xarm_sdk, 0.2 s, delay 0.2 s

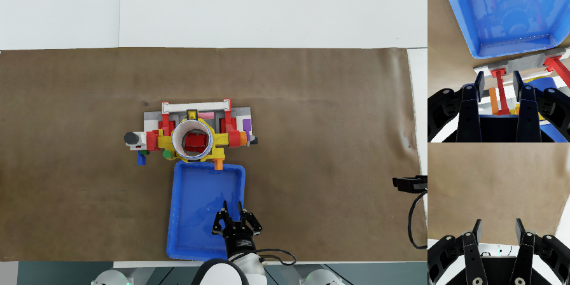R 429 -454 306, 0 0 -100, 9 -100 0, 54. L 353 -50 147, 67 9 -74, 8 98 18, 42. Camera 459 2 858, 12 0 -99, -1 -100 0
right.set_servo_cartesian([429.4, -454.4, 305.6, -179.9, 0.0, 4.9])
right.set_gripper_position(519)
left.set_servo_cartesian([352.9, -50.5, 146.7, 165.9, 40.5, 166.4])
left.set_gripper_position(407)

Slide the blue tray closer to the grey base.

right.set_servo_cartesian([429.2, -454.4, 305.6, -179.9, 0.0, 4.9])
right.set_gripper_position(522)
left.set_servo_cartesian([319.5, -79.4, 118.7, 177.5, 10.1, 173.4])
